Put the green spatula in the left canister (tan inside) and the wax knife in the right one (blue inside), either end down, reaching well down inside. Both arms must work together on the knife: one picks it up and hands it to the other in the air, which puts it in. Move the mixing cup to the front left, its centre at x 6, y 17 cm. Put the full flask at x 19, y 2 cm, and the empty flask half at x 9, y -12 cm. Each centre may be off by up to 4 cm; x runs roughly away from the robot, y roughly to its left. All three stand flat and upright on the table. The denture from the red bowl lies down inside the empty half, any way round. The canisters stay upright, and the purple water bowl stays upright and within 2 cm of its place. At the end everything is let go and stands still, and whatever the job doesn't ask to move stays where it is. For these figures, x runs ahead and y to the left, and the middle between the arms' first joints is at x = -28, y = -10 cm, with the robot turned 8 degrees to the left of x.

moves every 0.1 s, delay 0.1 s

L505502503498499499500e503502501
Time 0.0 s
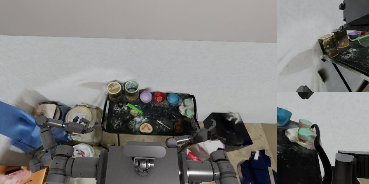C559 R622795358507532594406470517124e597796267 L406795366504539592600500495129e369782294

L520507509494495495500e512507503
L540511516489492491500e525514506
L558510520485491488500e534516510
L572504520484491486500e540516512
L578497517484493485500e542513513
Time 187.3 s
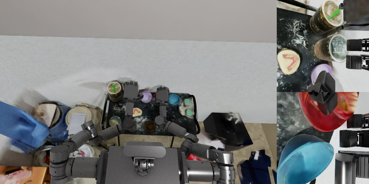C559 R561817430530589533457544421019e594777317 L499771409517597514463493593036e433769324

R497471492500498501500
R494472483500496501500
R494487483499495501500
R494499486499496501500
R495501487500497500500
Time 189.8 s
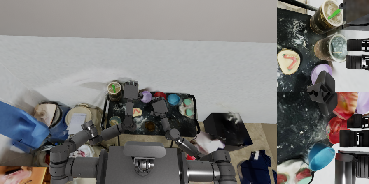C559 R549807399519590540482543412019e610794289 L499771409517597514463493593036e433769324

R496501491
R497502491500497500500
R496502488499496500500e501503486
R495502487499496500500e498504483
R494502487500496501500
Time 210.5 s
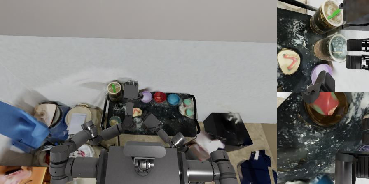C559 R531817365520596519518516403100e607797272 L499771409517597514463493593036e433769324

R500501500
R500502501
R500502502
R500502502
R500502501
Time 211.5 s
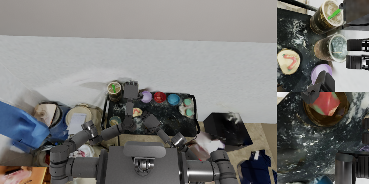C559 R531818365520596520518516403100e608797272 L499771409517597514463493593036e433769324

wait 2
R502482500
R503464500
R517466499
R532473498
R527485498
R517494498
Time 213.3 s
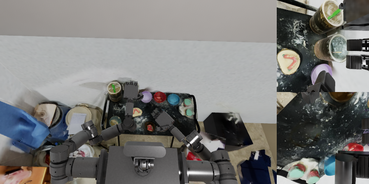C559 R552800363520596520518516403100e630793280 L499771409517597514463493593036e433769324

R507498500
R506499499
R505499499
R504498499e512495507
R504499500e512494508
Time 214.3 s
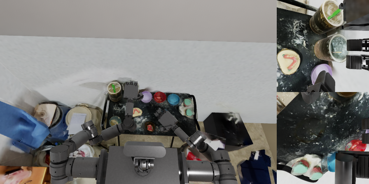C559 R557799363521596520518516403100e637790282 L499771409517597514463493593036e433769324

R502499499
R502499499e508496505
R502500500e508495506
R503499500
R502499500
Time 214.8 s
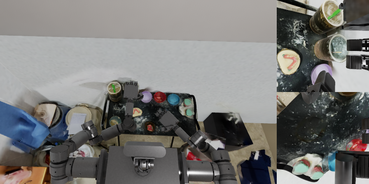C559 R559799363520596520518516403100e640789283 L499771409517597514463493593036e433769324

R502500500
R502500499
R502499500
R502499500
R502499499
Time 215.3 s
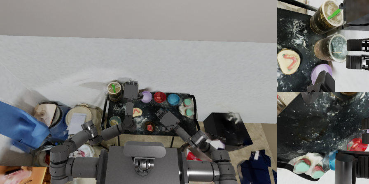C559 R560799363521596520518516403100e641789283 L499771409517597514463493593036e433769324

hold
hold
hold
hold
hold
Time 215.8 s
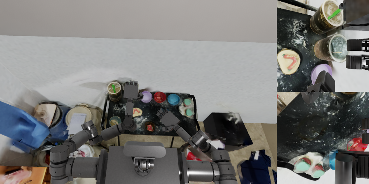C559 R560798363521596520518516403100e641788283 L499771409517597514463493593036e433769324

hold
hold
hold
hold
hold
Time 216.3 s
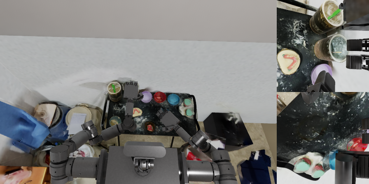C559 R560798363521596520518516403100e641788283 L499771409517597514463493593036e433769324

hold
hold
hold
hold
hold
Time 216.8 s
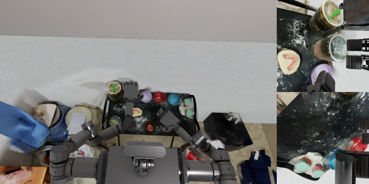C559 R560798363521596520518516403100e641788283 L499771409517597514463493593036e433769324

done
